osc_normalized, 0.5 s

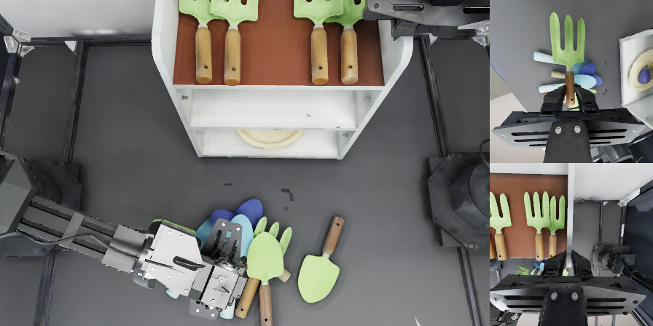R 141 -192 396, 34 -1 -94, -4 -100 0, 11. L -119 68 109, 21 12 -97, 94 -30 16, 20. Camera -160 3 791, 31 2 -95, -1 -100 -2

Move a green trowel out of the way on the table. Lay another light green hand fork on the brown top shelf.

[0.000, 0.000, 0.000, 0.000, 0.000, 0.000, 1.00, 0.015, -0.015, 0.051, 0.021, -0.012, 0.249, 1.00]
